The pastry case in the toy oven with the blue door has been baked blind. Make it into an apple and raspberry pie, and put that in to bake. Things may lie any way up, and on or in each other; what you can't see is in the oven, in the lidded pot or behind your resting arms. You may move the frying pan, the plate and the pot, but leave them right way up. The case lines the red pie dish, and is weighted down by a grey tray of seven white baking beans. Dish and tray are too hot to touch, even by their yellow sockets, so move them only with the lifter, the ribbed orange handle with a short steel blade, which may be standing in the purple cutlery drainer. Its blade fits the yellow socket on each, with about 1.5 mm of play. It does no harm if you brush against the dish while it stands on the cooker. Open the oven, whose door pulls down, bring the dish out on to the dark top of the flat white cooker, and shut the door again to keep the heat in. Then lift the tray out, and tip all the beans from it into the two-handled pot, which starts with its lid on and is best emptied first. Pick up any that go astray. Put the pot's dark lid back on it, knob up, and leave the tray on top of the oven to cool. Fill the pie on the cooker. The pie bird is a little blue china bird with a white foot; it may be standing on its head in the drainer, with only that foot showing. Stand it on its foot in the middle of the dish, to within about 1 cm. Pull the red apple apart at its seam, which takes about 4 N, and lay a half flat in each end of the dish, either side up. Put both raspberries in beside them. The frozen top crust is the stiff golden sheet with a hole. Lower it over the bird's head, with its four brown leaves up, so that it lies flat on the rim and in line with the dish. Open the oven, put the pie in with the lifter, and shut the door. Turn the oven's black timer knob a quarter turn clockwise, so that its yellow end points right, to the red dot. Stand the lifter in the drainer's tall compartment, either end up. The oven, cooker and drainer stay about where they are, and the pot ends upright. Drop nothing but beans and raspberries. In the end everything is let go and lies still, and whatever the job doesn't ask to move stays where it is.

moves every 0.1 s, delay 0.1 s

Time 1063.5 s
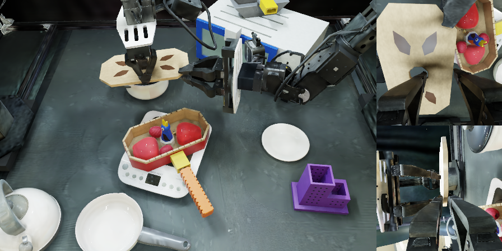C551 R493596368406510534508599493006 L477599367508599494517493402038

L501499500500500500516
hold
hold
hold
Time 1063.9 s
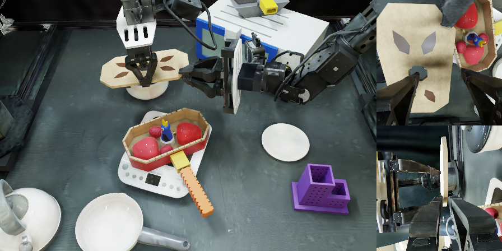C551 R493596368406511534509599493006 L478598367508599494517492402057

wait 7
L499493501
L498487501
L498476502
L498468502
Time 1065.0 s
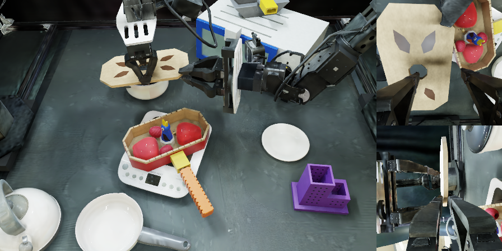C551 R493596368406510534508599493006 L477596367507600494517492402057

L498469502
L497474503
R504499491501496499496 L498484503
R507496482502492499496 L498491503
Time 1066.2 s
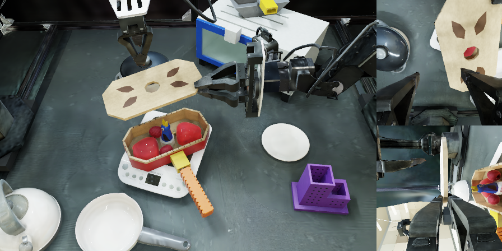C551 R500590351401511507511599504006 L477586367508599494517492402057

R507513485500494498496
R507516485500494498496
R506517487500495497496
R505518491500497497496
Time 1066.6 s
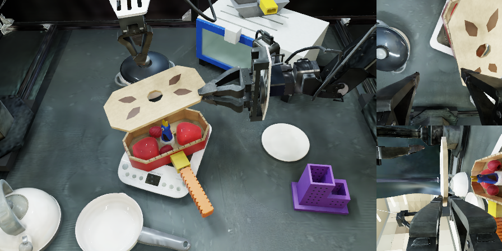C551 R502591347401511501511599506006 L477586368508599494517492402057

R504518494500498497496
R503519495500498497496
R503518495500499497496
R503519496
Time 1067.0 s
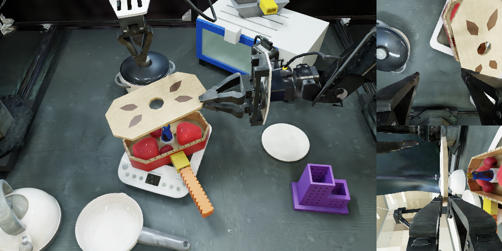C551 R502594346401511500511599507006 L477586368508599494517492402057

R503516496
R503513496
R504511497
R503510496499499498496
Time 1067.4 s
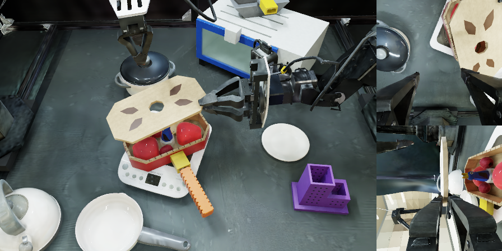C551 R502596346401511500511599508006 L477586368508599494517492402057

R503510496499499498496
R504510496499499497496
R503508497
R502505497
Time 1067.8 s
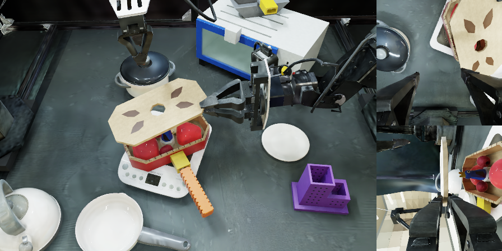C551 R503597345401512500512599507006 L477586368508599494517492402057

R501502499
hold
hold
hold
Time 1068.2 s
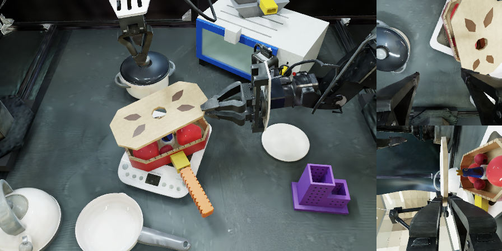C551 R503598345401514499514599507006 L477586368508599494517492402057

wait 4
R502502501 L508498505499501498460
R504503502 L517496511498502495460
R505504503 L528494519498502492462
R504503503501501500496 L536493523498503489481
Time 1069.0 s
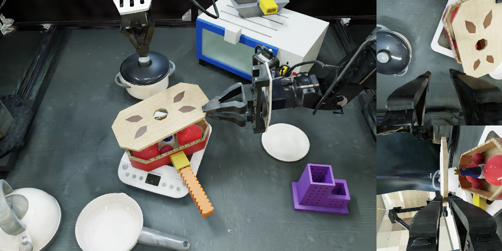C551 R504599345401514499514599507006 L479586370511599493515491401018

R503502503 L529494518499502491495
R502501503 L529495519499503491500
R501501502 L533495520499504490500
L528495518499503491500
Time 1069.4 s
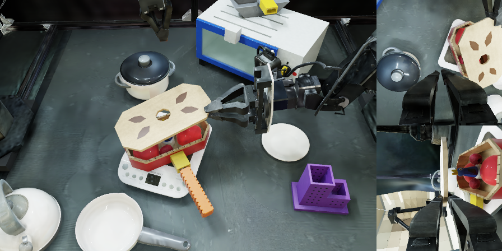C551 R505600345401514499514599507006 L489584376521597491510488401002

R500503501 L529496521500503491500
R500506501 L533496522500505490500
R500506501 L528497519500504492500
R500508500 L529497521501503491500
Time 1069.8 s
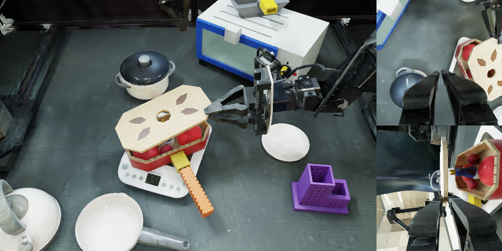C551 R505601346401514500514599507006 L498584384529595489504488401002

R501508500 L533498522501504490500
R500507501 L528498519501504492500
R501508500 L528498521501504491500
R500509500 L531501522502505490500
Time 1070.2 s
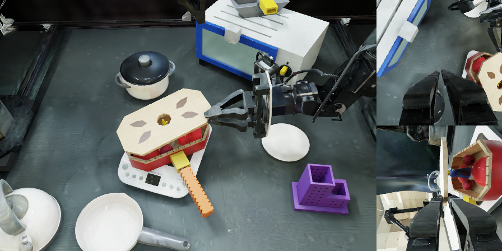C551 R505604346401514500514599508006 L507585390537592489498489401002

R500507500 L527500519502503492500
R500507500 L528501520502503492500
R500507499 L530501521502505491500
R500506500 L526501519502504491500
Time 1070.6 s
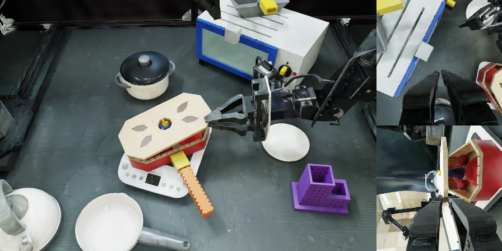C551 R505607346401515500515599508006 L516587397543589489492491401002

R500505500 L523501519502503492500
R499504500 L523499516502503492500
R499504499 L521499515502503493500
R499502500 L518498514502502493500
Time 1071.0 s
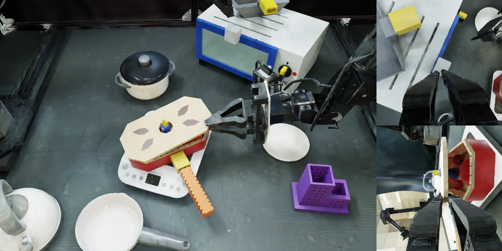C551 R505609346401515500515599508006 L523589403549586489487495401002

R499501500 L514496509501502494500
L512496508501501495500
L511495507501501496500
L511495507501501496500
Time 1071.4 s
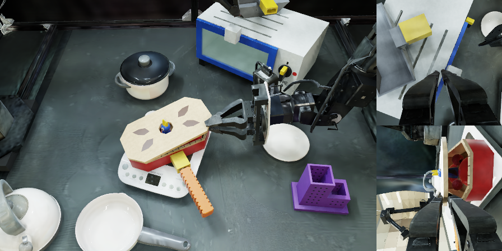C551 R505610346401514500514599508006 L527591406552585489484496401002

L510496507501501496500
L509495507502501495500
L510495508502501495500
L508494505501501496500
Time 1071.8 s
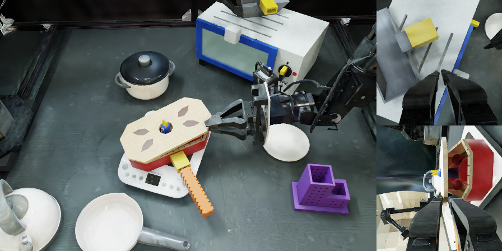C551 R505610346401514500514599507006 L529592408554584489483498401002

L506494502
L504492502
R499500501500500500514 L504492501
R499500501500500500513 L503492501
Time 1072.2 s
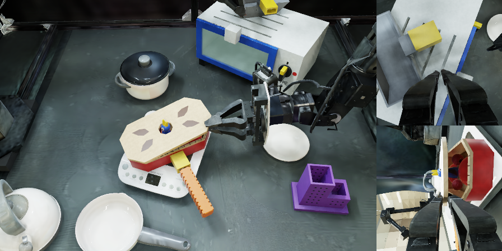C551 R505610346401514500514599508006 L530592409555583489482498402002

R499499500500500501510 L503491502
L502494501
R500499502 L501496501
R500499501 L500497500
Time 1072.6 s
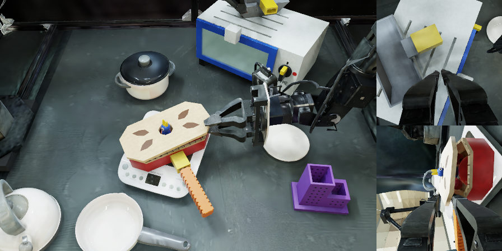C551 R505610345401514499514599508017 L531591409556582489482499402002

L501497499
L500497500
hold
hold
L500497500
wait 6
R500502500499500496500
R500505500497500491500
R499504501496501489500
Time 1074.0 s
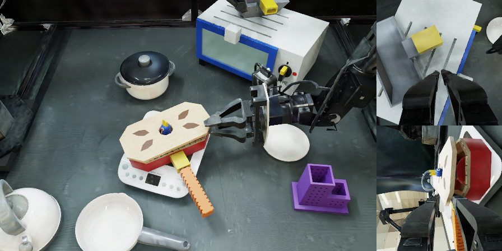C551 R505611346401517500517598507017 L531590409556582489482499402002

R498503501496501488500
R499502500496501489500
R500502500496501490500
R504501500497500494500
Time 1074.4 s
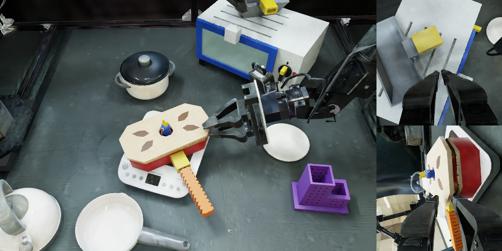C551 R504613346405531499531595502017 L531590409556582489482499402002

R508501500499500497500
R515499500
R522497500
R527491497
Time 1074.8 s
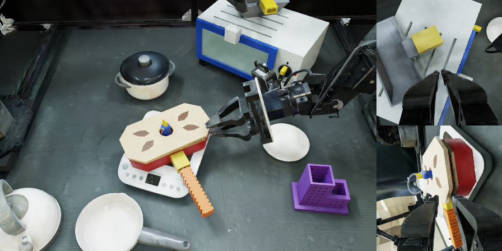C551 R507614347406535500535594500017 L531590409556582489482499402002

R532489496500498499500
R515488484497493494500
R497488475495488489500
R484490468498486486500
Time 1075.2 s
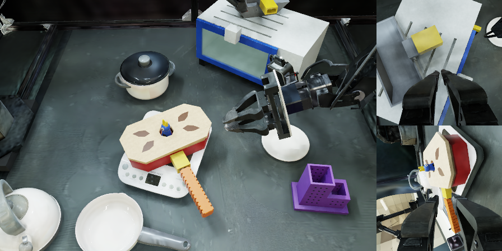C551 R514610345408538496538592498017 L531590409556582489482499402002

R479490467502485486500
R482492473503488490500
R482491472507489490525
R481491467511488488526
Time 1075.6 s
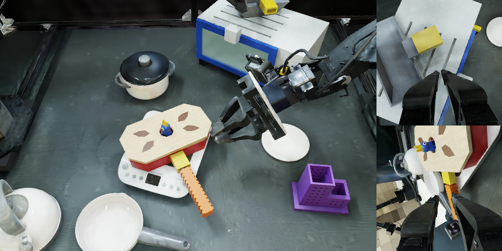C551 R508608336416553484552585505022 L531590409556582489482499402002

R478490465513488485515
R477491468514489484500
R477492476516492484500
R477492480517494484500
